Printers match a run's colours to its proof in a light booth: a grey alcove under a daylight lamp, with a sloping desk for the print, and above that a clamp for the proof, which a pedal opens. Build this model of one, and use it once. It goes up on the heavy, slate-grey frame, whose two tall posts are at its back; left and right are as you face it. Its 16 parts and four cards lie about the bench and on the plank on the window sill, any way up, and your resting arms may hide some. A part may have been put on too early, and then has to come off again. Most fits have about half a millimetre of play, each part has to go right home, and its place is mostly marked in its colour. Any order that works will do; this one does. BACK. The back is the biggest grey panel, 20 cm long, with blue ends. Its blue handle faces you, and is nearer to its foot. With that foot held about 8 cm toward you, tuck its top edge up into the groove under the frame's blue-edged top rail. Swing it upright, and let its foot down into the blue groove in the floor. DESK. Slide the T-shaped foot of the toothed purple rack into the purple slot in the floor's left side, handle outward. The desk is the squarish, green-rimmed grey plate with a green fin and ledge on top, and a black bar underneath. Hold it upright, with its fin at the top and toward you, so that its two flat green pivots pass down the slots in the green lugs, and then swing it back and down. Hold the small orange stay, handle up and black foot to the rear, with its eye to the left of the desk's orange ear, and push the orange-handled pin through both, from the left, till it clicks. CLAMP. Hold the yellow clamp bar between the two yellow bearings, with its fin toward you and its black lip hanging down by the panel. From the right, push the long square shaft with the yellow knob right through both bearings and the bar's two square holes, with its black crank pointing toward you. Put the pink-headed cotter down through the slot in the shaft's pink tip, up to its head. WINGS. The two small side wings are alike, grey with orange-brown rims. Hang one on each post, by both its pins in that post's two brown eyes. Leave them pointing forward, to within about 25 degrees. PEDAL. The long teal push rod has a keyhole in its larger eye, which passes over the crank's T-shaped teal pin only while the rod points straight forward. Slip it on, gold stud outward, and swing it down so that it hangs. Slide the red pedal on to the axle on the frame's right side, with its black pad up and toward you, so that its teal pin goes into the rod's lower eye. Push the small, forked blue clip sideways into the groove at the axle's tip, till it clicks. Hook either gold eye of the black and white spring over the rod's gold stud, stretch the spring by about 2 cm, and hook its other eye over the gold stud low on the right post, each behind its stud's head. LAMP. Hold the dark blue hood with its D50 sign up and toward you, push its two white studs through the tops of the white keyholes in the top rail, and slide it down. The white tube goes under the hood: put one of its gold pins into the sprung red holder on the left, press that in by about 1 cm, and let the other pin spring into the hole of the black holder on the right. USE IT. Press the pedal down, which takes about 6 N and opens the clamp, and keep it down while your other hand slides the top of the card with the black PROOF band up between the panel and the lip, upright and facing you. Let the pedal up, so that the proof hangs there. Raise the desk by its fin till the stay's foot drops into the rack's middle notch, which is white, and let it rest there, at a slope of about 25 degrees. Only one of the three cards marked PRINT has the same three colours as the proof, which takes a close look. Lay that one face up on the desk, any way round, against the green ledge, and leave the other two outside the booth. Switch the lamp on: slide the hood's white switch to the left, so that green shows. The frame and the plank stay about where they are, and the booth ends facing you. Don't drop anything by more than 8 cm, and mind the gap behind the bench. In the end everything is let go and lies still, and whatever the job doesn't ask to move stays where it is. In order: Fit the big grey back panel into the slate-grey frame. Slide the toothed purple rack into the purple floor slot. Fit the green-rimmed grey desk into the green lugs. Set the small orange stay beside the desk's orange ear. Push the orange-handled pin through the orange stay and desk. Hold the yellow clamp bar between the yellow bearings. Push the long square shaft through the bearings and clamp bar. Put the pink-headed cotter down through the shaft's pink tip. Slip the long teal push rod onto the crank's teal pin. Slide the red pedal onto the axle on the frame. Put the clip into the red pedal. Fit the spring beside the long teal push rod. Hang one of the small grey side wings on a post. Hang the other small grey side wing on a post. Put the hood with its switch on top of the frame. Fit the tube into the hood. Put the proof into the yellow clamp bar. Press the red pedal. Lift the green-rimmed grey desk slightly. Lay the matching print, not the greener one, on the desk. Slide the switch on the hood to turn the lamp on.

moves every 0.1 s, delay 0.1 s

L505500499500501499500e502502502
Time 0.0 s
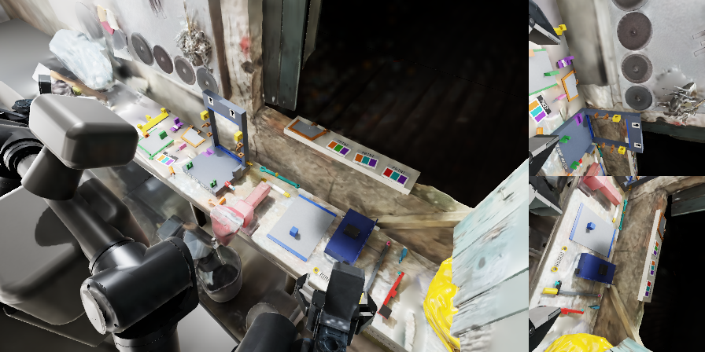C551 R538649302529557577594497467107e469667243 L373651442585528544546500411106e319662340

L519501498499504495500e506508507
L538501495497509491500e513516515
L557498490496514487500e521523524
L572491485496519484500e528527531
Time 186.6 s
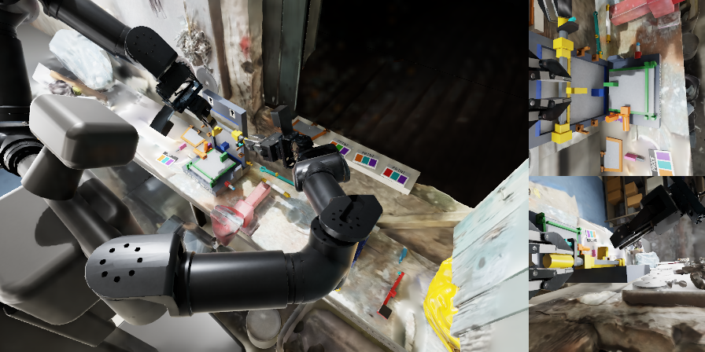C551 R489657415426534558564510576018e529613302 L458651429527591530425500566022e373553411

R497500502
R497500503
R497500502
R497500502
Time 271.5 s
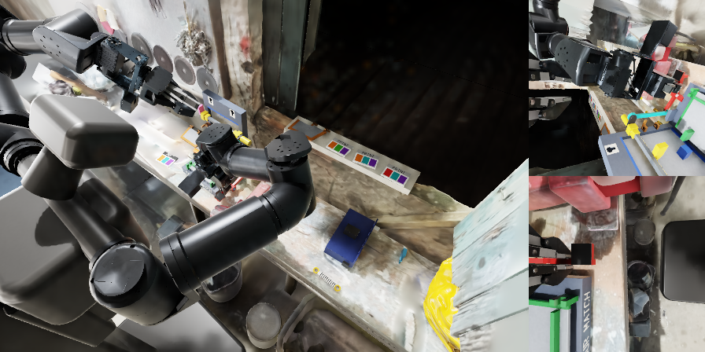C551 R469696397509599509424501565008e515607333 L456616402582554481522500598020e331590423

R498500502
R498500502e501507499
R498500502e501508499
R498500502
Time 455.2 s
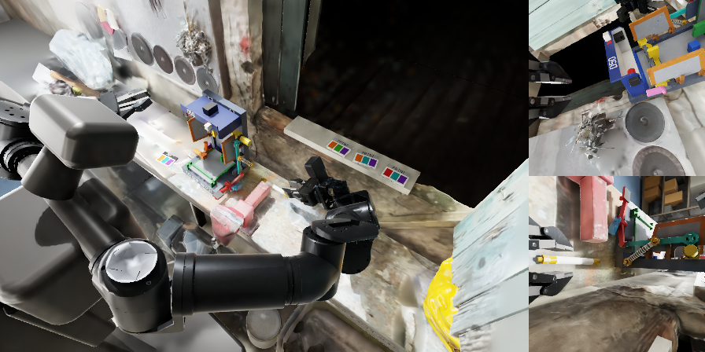C551 R521695397432550554562500579029e527625302 L417623428594483530466466587017e300592388

R499500500
hold
hold
R498502502
R496504504
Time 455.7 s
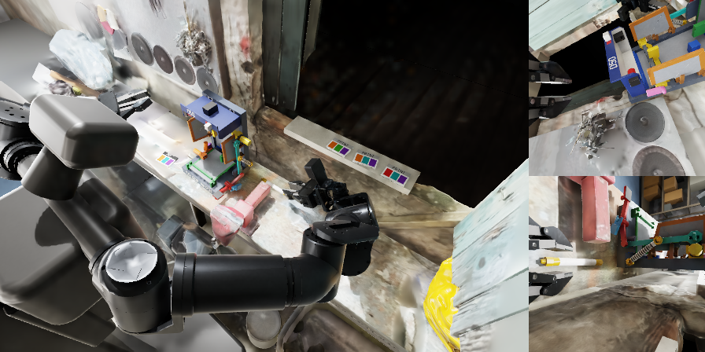C551 R521695397432550554563501578029e527626302 L417623428594483530466466587017e300592388

R493505506
R492506506
R493506505
R493506505
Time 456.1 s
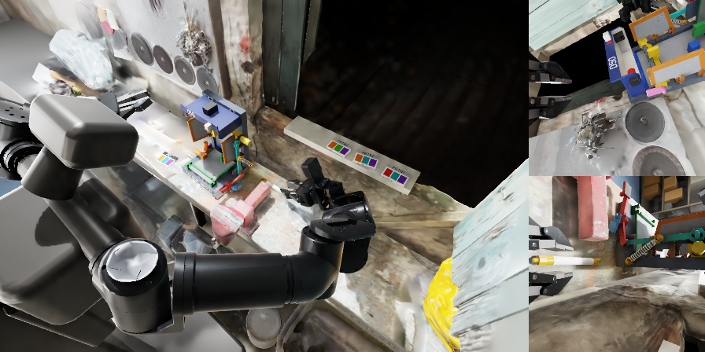C551 R519697399432550554563500578029e526626303 L417623428594483530466466587017e300592388

R494506505
R494506505
R494505504
R494505504
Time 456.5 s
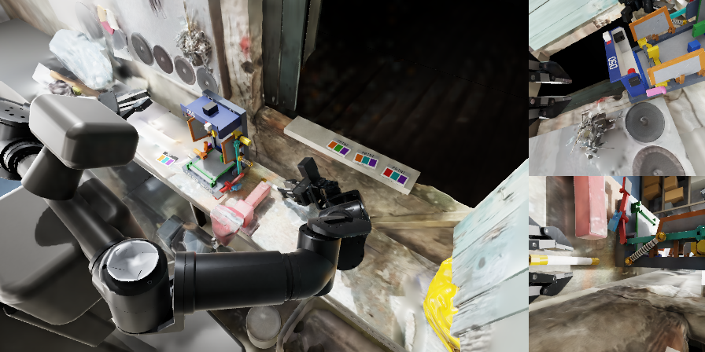C551 R517699401432550554563501578029e526627305 L417623428594483530466466587017e300592388

R495504503
R496503502
R497503502
R497504503
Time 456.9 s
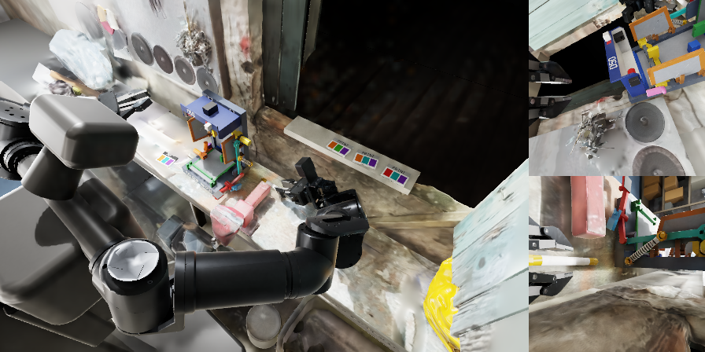C551 R515700402432550554563501578029e525628306 L417623428594483530466466587017e300592388

R496504503
R497503502
R497503502
R497503502
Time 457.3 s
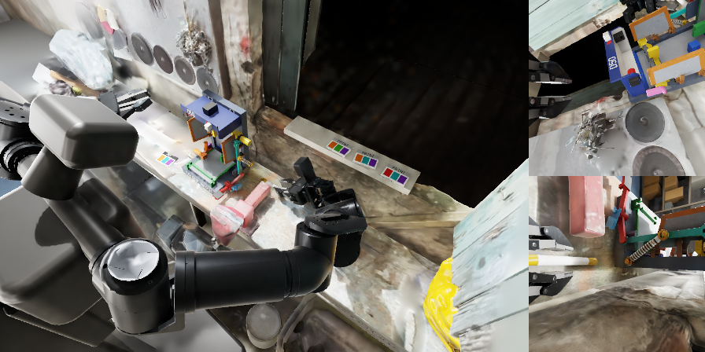C551 R514701403432550554563501578029e525629307 L417623428594483530466466587017e300592388

R497502502
R498502502501500500500
R498502501
R498503501
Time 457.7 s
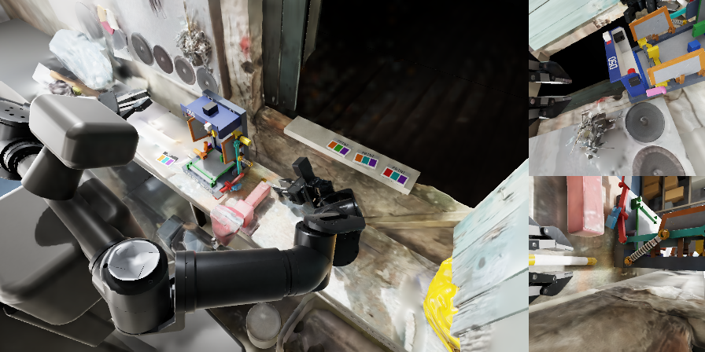C551 R513701404432550554563500578029e524629307 L417623428594483530466466587017e300592388

R498502502
R498502502
R498501502
R498501501
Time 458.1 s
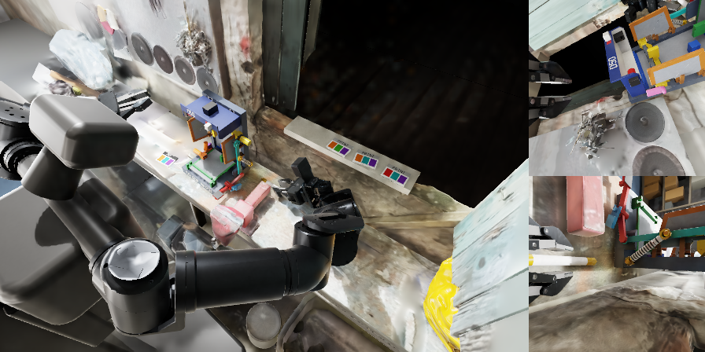C551 R513702404432550554563500578029e524630308 L417623428594483530466466587017e300592388

R498501501
R497502501
R497502501
R498502501500500501471
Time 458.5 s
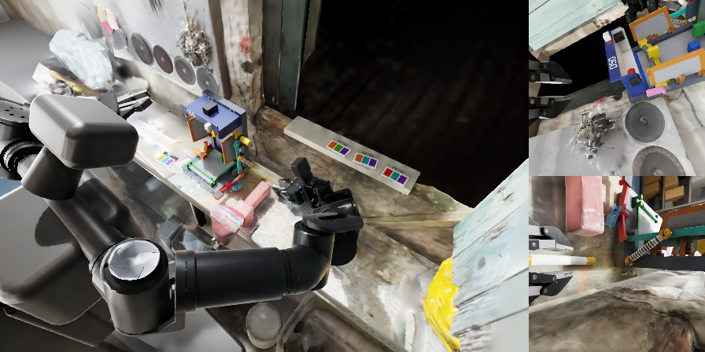C551 R512702404432550555563500578029e524630308 L417623428594483530466466587017e300592388

R498501501500500501471
R498501501500500500482
R499501501500499500487
R499501500500499500487
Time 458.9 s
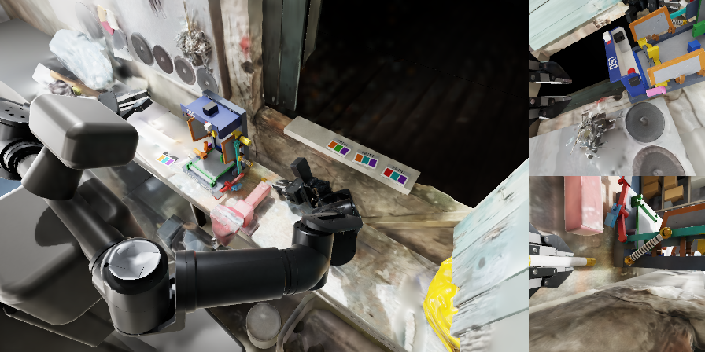C551 R512702405432549555563500578013e524630308 L417623428594483530466466587017e300592388

R499501500500500500487
hold
hold
hold
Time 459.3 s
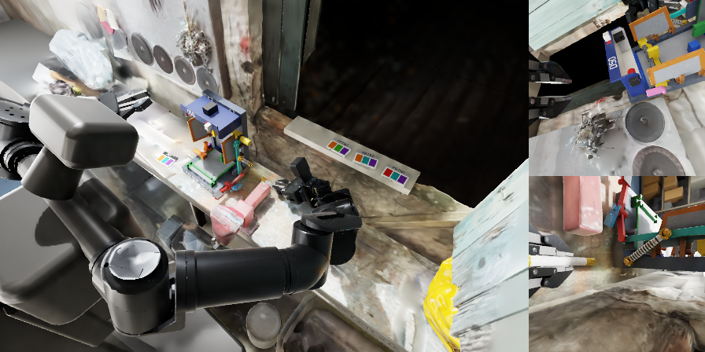C551 R512702405432549554562500578013e524630308 L417623428594483530466466587017e300592388

hold
R500486500
R501471500
R498452497
R494444491
R487443482
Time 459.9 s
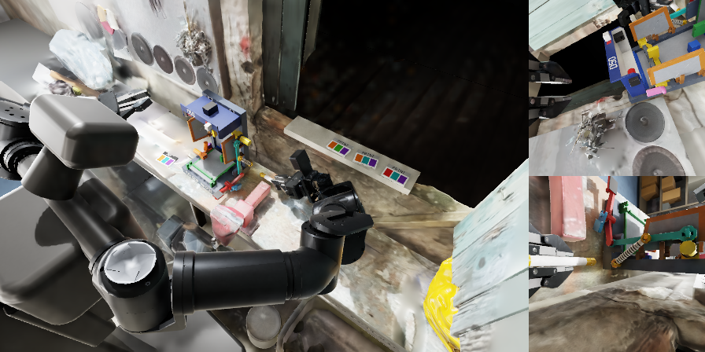C551 R510691403432550554563501578013e527622302 L417623428594483530466466587017e300592388

R482446476
R479449472
R479449472
R480449473
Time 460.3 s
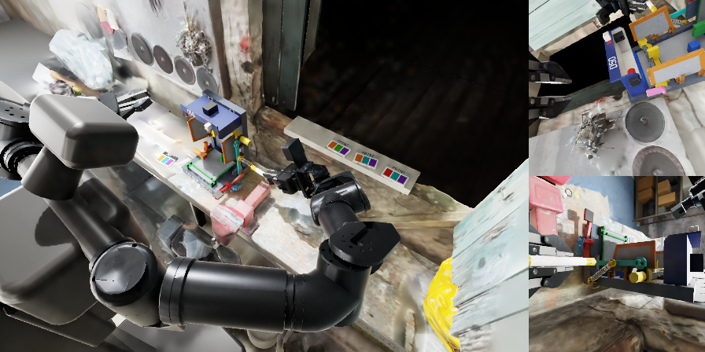C551 R503672393432550554563501578013e530610286 L417623428594483530466466587017e300592388

R479449473
R479449473
R479448474
R479448474
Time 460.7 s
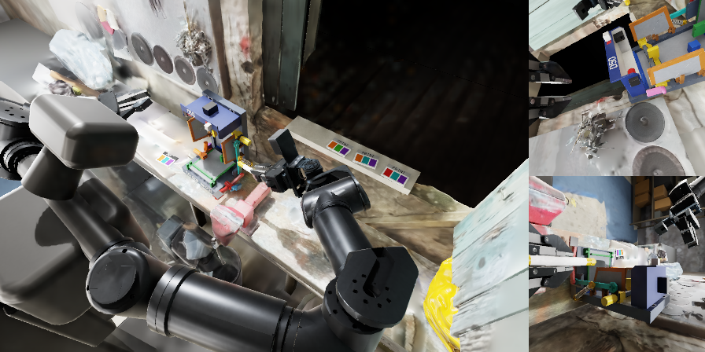C551 R494654381432550554563502578013e529603270 L417623428594483530466466587017e300592388

R478448473
R487467484
R496485496
R500498500
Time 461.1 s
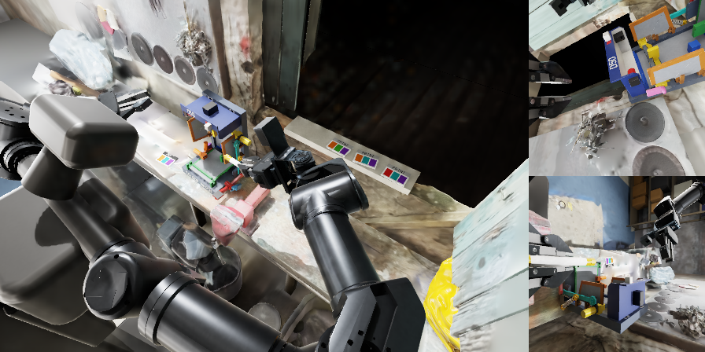C551 R488639373432549554563500578013e526601260 L417623428594483530466466587017e300592388

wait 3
R499497502500500502490e501499503
R498494508498499507490e504498513
R496490518495497513490e509499527
R492484528494496519490e512502540
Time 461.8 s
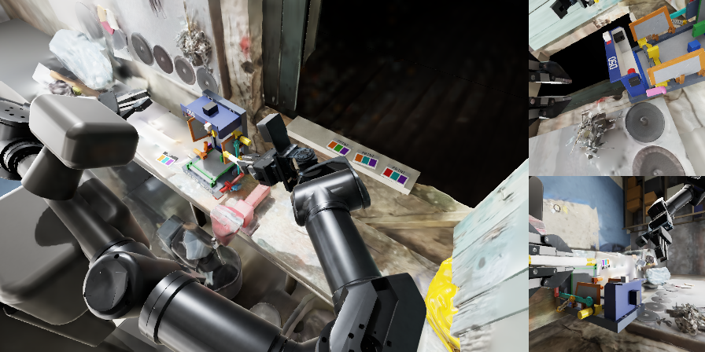C551 R487637375428545553561507579013e526600263 L417623428594483530466466587017e300592388

R487477536494495525490e512507549
R484470542495494531490e510515554
R484464546498494535490e506523557
R488462545500494537490e501530555
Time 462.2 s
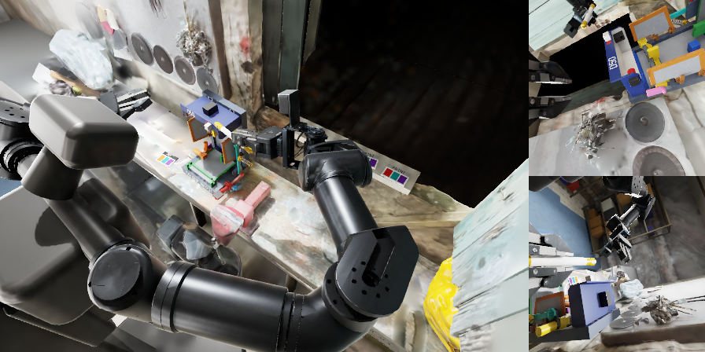C551 R482624390412516544547533582013e530604281 L417623428594483530466466587017e300592388

R494462541501495536490e497533550
R501467535501497533490e493533541
R505476527501498527490e493528531
R506488517501499517490e494518519
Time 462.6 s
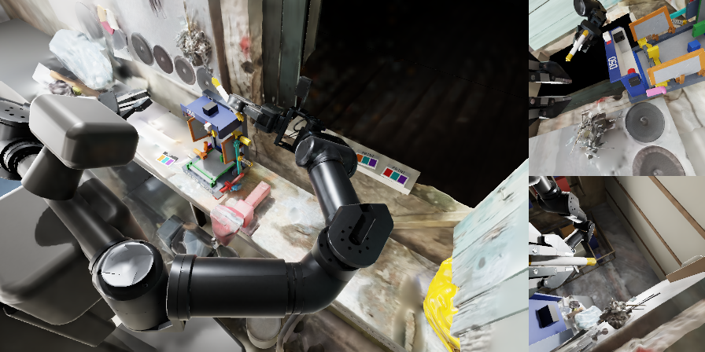C551 R480608404412472538521549585013e529614299 L417623428594483530466466587017e300592388

R502497507501500507490e497508508
R501500502
hold
hold
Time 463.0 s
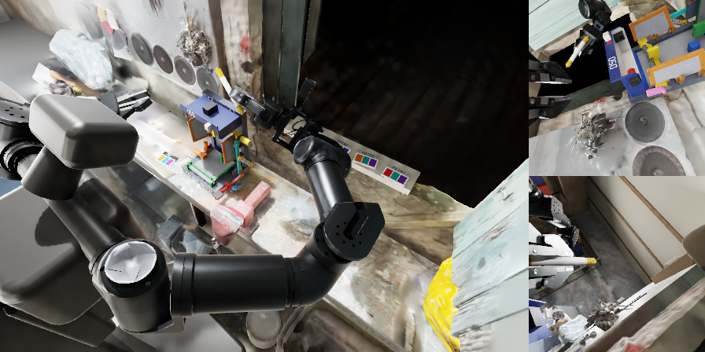C551 R481606407415463537516550585013e528618303 L417623428594483530466466587017e300593388

hold
L502499500499501498500e500504502
L507494501495502494500e501512508
L515488502489503489500e503523515
L523482500485505484500e507532523
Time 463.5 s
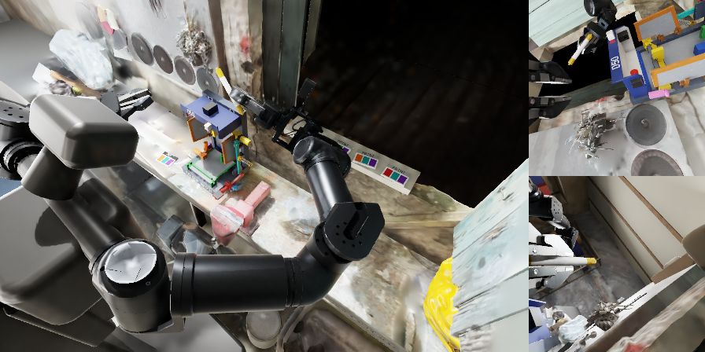C551 R481606407415463537516550585013e528618303 L418622429593480530465473590017e301596391

L530477497481509480500e513537532
L537474494479513479500e522538538
L542474491478515481500e530533543
L547474486479517484500e539525546
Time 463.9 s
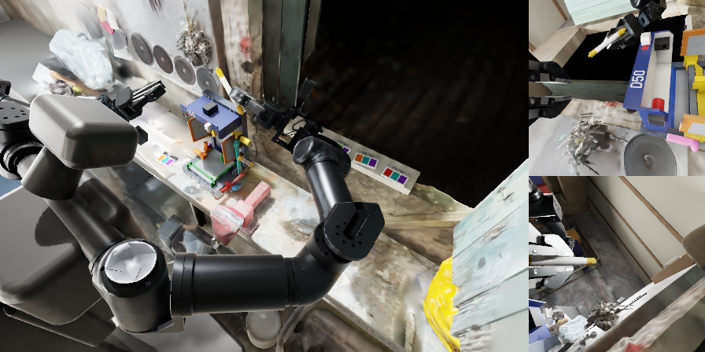C551 R481606407415462537516550585013e528618303 L431614428589464527474509596017e307609404

L550477480481519488500e545515546
L551482475482520492500e549505543
L549485473486519496500e551491539
L547487471490518500500e552479534
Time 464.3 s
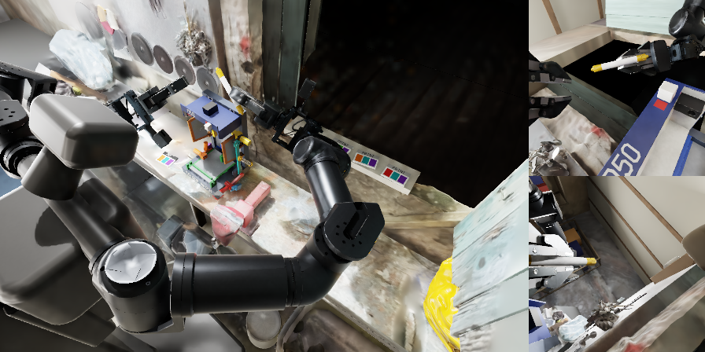C551 R481606407415462537516550585013e528618303 L450607422589458518501539592017e324614420

L541491473494515502500e546475526
L531496478497510503500e537476517
L523499484498507504500e528480511
L514500491499504503500e516486505
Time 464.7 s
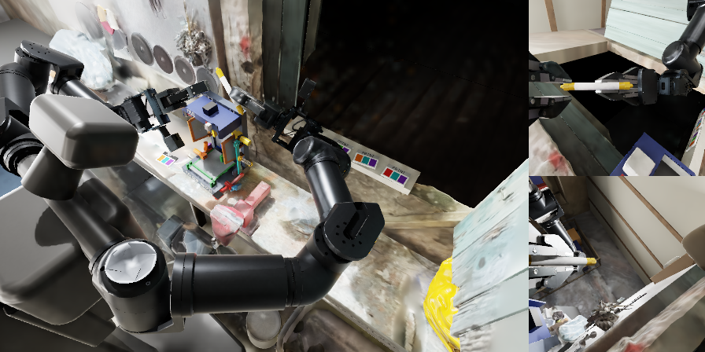C551 R481606407415462537516550585013e528618303 L465606413592462506515549586017e340607430

L505498495e507494502
L501499497
hold
L501499499
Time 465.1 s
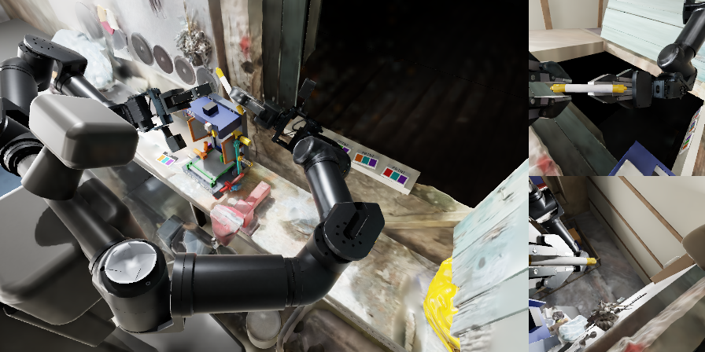C551 R481606407415462537516550585013e528618303 L467605412593463504516550585017e344604431

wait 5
L504498500501500500510
L507496500501500500510
L508495500500500499507
L507496500
L507499500
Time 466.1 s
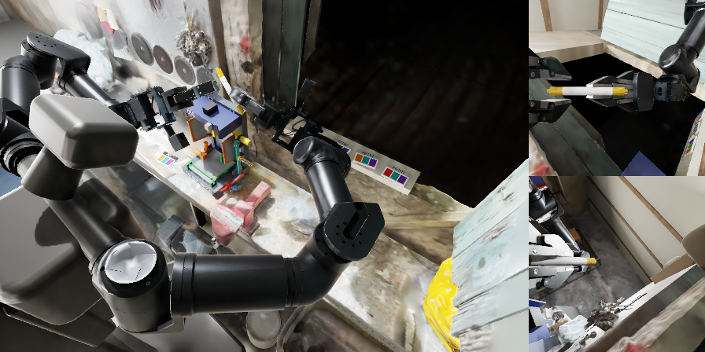C551 R481606407415462537516550585013e528618303 L470604411593462503517549585026e347603432

L506499501
L506498501500501500500
L504499501
L504499500
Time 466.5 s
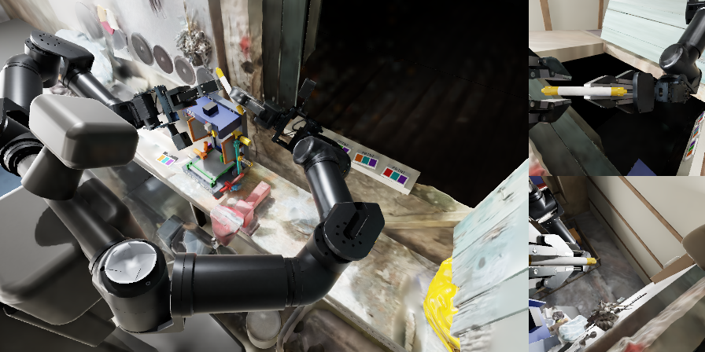C551 R481606407415462537516550585013e528618303 L472603411593462502518549585026e349602433

L504499500
L504498501
L504499502
L504499501
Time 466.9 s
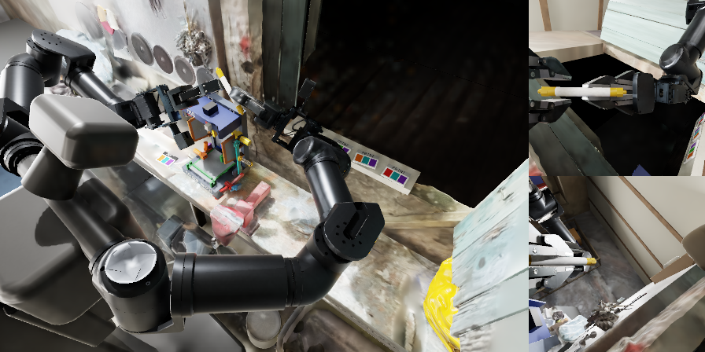C551 R481606407415462537516550585013e528618303 L473602411593462502518549585026e351601433

L504499501
L504499501
L504499501
L504499501
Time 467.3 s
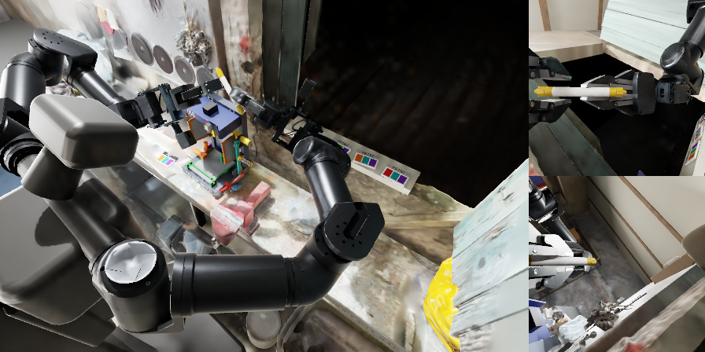C551 R481606407415462537516550585013e528618303 L475602411593462502519549585026e352601433

L503499501
L503499501
L503499501
L502500501501499500473
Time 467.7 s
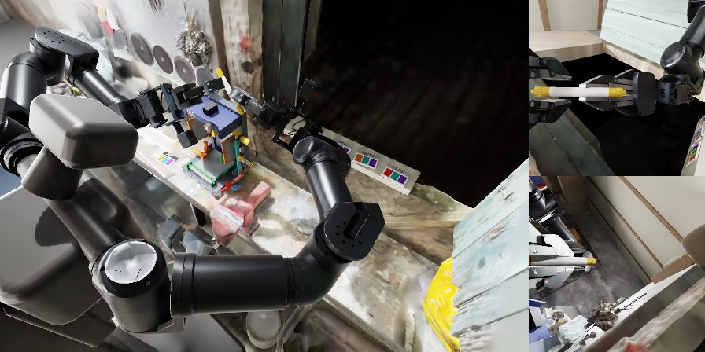C551 R481606407415462537516550585013e528618303 L476601411593462502519549585026e353601434

L501500501501499500473
L501500501500500500483
L501500499500501500488
L501499499500500500488
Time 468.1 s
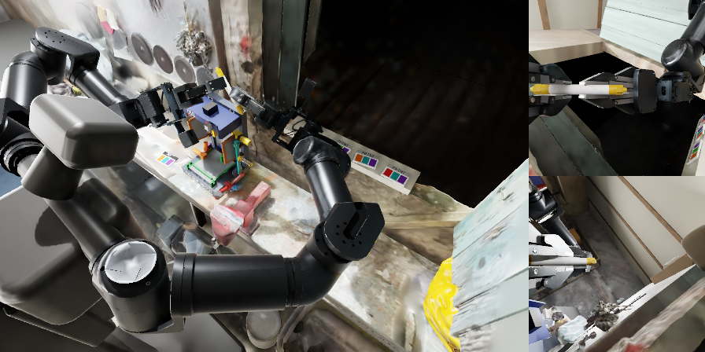C551 R481606407415462537515550585013e528618303 L476601412593462502518549585013e354600434

L500499499500500500488
hold
hold
R499501500499500500516
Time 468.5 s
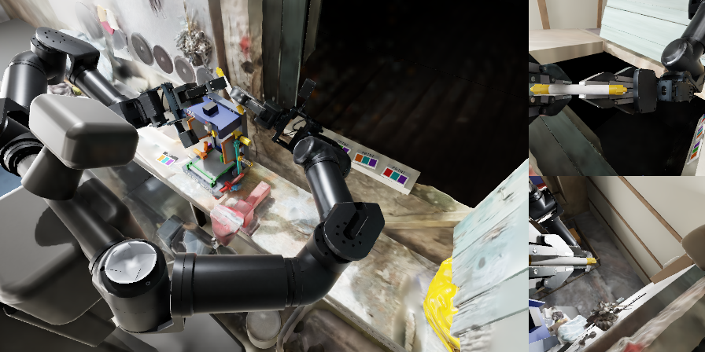C551 R482606407415462537516550585013e528618303 L477601412593463503517549586013e354600434

R499501500499500500516
R499500500500499500514
R500499499500499500505
hold
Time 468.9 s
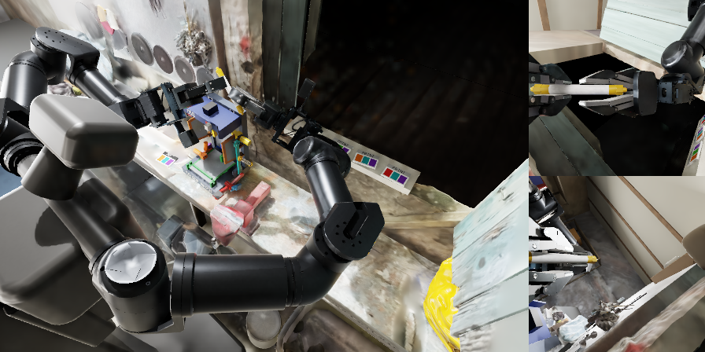C551 R481606407415463537515550585027e528618303 L477601411593462502518549586013e354600434

hold
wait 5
R516506494e501501495
R544518482501501500500e502502486
R553523479e503503483
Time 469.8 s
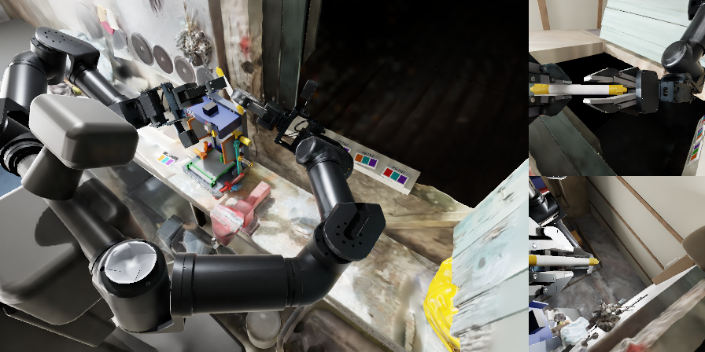C551 R485607405415462536514549586028e528618302 L477601412593462502518549585013e354600434

R531516489e501502490
R507505498
hold
hold
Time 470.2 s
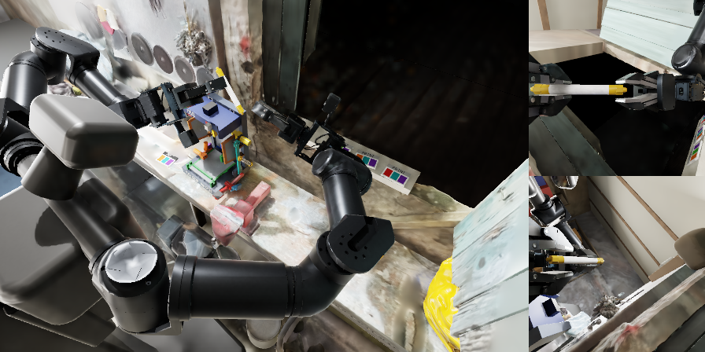C551 R496612401415462538516550585028e529619298 L477601412593462502518549585013e354601434

hold
L499503499498501500490e500503500
L495511496493502500490e498510501
L489521491485504499490e497521501
L483530489478505499490e494531500
L478536489473504499490e490538497
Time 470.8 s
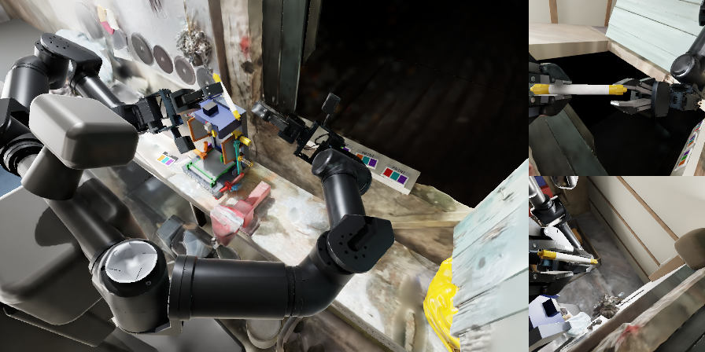C551 R496612401415462538516550585028e529619298 L473606410592461504522560577013e353606434

L473538491470503498490e487541494
L469540493469501498490e484541491
L467539497470497499490e481539488
L466538499471495500490e480535486
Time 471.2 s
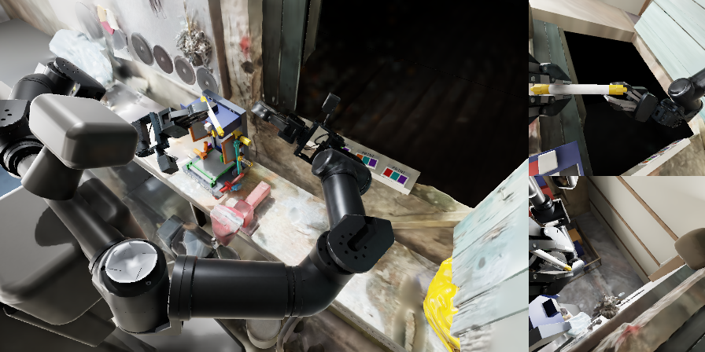C551 R496612401415462538516550585028e529619298 L462619407591462518526584547013e347620431

L468535500474495501490e479529485
L471529500479495502490e480522486
L477521500485495501490e485516488
L486514500491497501490e492511493
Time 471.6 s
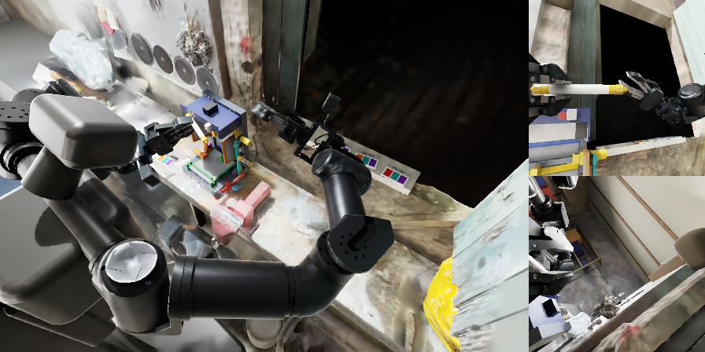C551 R496612401415462538516550585028e529619298 L450631407589471536523595519013e340631426

L494507499496499501490e497505497
hold
hold
hold
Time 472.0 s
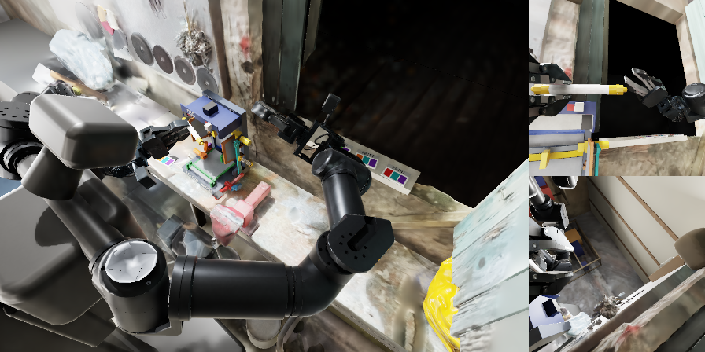C551 R496612401415462538516550585028e529619298 L447634407588474539522596515013e338633425

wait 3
L501502502501499499490e503504500
L503509507504497498490e505512498
L504518514508494498490e507521494
L504526519510490498490e508529490
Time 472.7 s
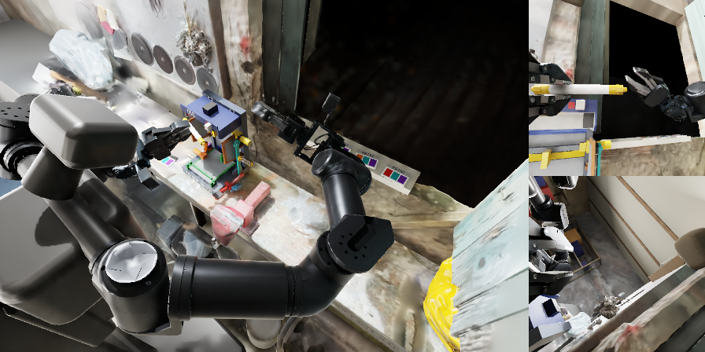C551 R496612401415462538516550585028e529619298 L448636409587470540524595519013e339636424

L502531520511488498490e507535485
L499534519511488498490e504535481
L495534519510488500490e501531480
L493528515508489500490e499525481
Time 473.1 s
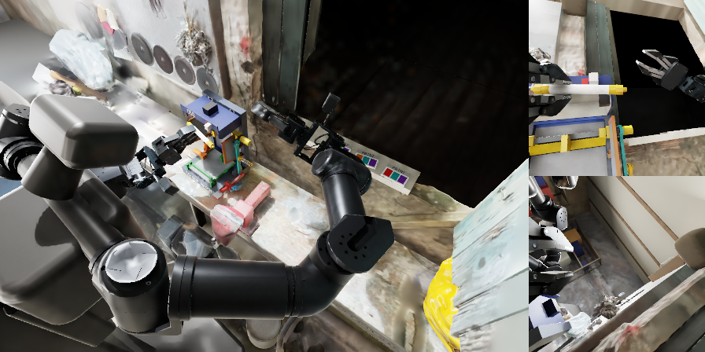C551 R496612401415462538516550585028e529619298 L448646417578460547523590538013e342647418

L495520509505493501490e499517487
L498510504502497501490e499507494
L499503502
hold
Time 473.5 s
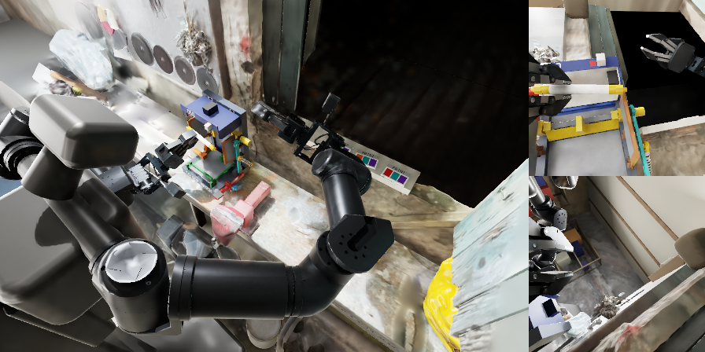C551 R496612401415462538516550585028e529619298 L447653420575458551519587545013e342653414

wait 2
L506496509e502497503
L517486525e505490510
L519479530e505487512
L509482518e503492508
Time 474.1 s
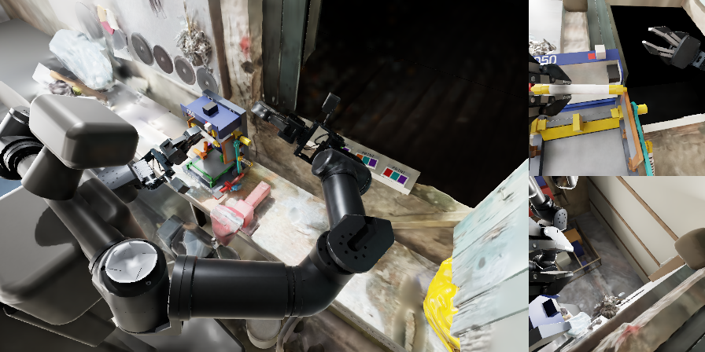C551 R496612401415462538516550585028e529619298 L451651425575459551518588543013e342652415

L502492507
hold
hold
hold
